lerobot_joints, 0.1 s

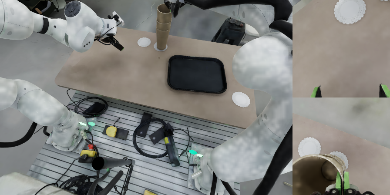R joints 24 20 7 -86 -4 130 11, 666 -29 253, 36 21 -91, 39 -92 -5, 6. L joints -16 -17 -2 -156 2 170 16, 485 251 117, 48 -16 -86, -52 -84 -14, 87. Camera -104 -95 703, 43 13 -89, 26 -97 -2
{"right_j1.pos": 24.2, "right_j2.pos": 19.9, "right_j3.pos": 6.9, "right_j4.pos": -85.8, "right_j5.pos": -3.8, "right_j6.pos": 130.0, "right_j7.pos": 11.2, "right_grip.pos": 7, "left_j1.pos": -16.0, "left_j2.pos": -17.2, "left_j3.pos": -1.7, "left_j4.pos": -156.5, "left_j5.pos": 1.5, "left_j6.pos": 170.1, "left_j7.pos": 15.6, "left_grip.pos": 99}

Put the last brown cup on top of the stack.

{"right_j1.pos": 24.2, "right_j2.pos": 20.1, "right_j3.pos": 6.8, "right_j4.pos": -87.5, "right_j5.pos": -3.9, "right_j6.pos": 132.1, "right_j7.pos": 11.4, "right_grip.pos": 0, "left_j1.pos": -16.0, "left_j2.pos": -17.2, "left_j3.pos": -1.7, "left_j4.pos": -156.5, "left_j5.pos": 1.5, "left_j6.pos": 170.1, "left_j7.pos": 15.6, "left_grip.pos": 100}
